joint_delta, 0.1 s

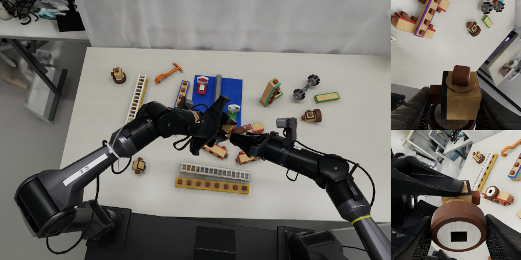R joints 19 63 -39 81 43 -45, 233 -63 308, 41 85 -34, 45 -51 -73, 51. L joints -43 84 -73 -28 43 -79, 252 -27 306, 27 -69 -67, 66 -37 65, 42. Camera -38 35 950, 39 3 -92, 11 -99 2

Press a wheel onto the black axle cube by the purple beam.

R496502493496507509460 L481499499483501501458
